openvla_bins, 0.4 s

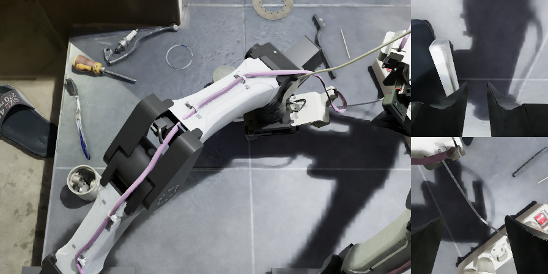R 323 -66 779, -64 -1 77, 39 -87 31, 86. L 99 -15 881, 15 37 92, 4 93 -38, 26. Camera 848, 0 -34 -94

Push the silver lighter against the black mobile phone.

128 128 128 128 128 128 255 127 111 75 128 127 126 247
